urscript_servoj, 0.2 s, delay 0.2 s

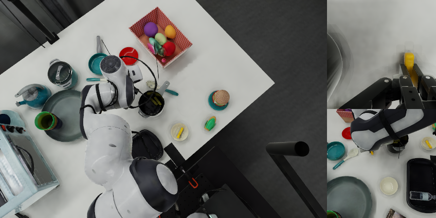R joints 12 55 -28 -91 34 138 34, 667 -150 19, 0 0 -100, 91 41 0, 11. Camera 348 -105 1021, 14 -12 -98, -65 -76 0
servoj([0.2058, 0.9605, -0.4964, -1.5808, 0.5940, 2.4032, 0.5931])
rq_move(223)

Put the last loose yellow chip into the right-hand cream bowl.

servoj([0.2816, 0.7257, -0.5788, -1.7728, 0.5175, 2.3550, 0.5950])
rq_move(255)
